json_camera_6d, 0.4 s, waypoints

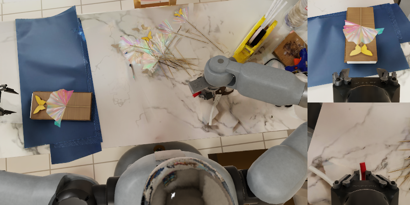R 184 -34 1248, -8 21 97, -39 -91 16, 14. L -542 2 1196, 42 17 89, -2 98 -18, 73. Camera 1271, 0 -18 -98
{"right": {"position": [0.184, -0.034, 1.248], "rotation": [-0.915, 0.371, -0.158, -0.394, -0.906, 0.158], "gripper": 0.014}, "left": {"position": [-0.542, 0.002, 1.196], "rotation": [0.907, -0.056, -0.416, -0.021, 0.983, -0.180], "gripper": 0.073}}

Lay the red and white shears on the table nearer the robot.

{"right": {"position": [0.162, -0.033, 1.264], "rotation": [-0.922, 0.355, -0.155, -0.379, -0.911, 0.164], "gripper": 0.000}, "left": {"position": [-0.542, 0.002, 1.195], "rotation": [0.910, -0.057, -0.411, -0.020, 0.983, -0.181], "gripper": 0.073}}
